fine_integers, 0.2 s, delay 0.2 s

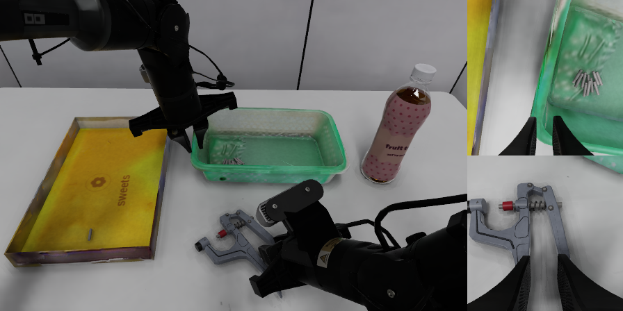R 254 -59 39, 57 39 -73, 55 -83 -1, 21. L 422 69 94, 19 -12 -98, 25 -95 16, 12. Camera 15 2 445, 73 0 -68, 1 -100 1
25405,-5851,3885,-26147,-7800,-10343,2091,42177,6859,9412,29589,4028,2554,1161

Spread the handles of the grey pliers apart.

25125,-5913,3196,-26196,-7635,-10648,216,39272,10456,9619,29955,3866,1983,1068
